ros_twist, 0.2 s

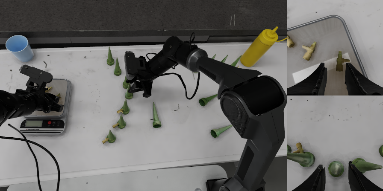R 355 -37 77, -3 56 -83, 100 5 0, 31. L 326 226 59, 48 -22 -85, -41 -91 0, 25. Camera 2 5 718, 44 -11 -89, -8 -99 9

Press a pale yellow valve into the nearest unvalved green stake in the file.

right_twist: {linear: {x: 0.000, y: 0.005, z: -0.017}, angular: {x: 0.01, y: 0.01, z: 0.00}}
right_gripper: {position: 0.032}
left_twist: {linear: {x: 0.004, y: -0.002, z: -0.009}, angular: {x: 0.00, y: 0.00, z: 0.00}}
left_gripper: {position: 0.024}
